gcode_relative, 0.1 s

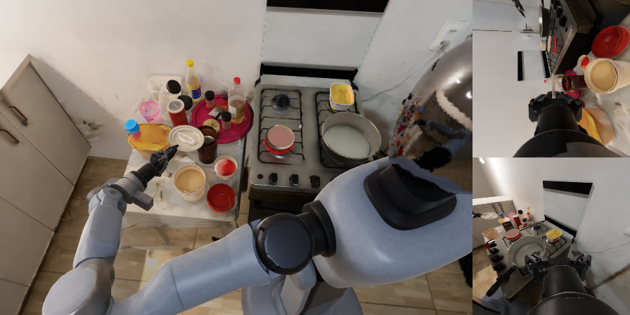R 303 -458 383, 75 31 -59, 39 -92 1, 102. L 473 352 295, 60 -76 -25, -9 24 -97, 10. Camera -106 342 1113, 49 -18 -85, -33 -94 0

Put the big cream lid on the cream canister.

T2 G91 G1 X-3.3 Y3.7 Z-3.2 A0.3 B-0.2 C0.9 S0.3
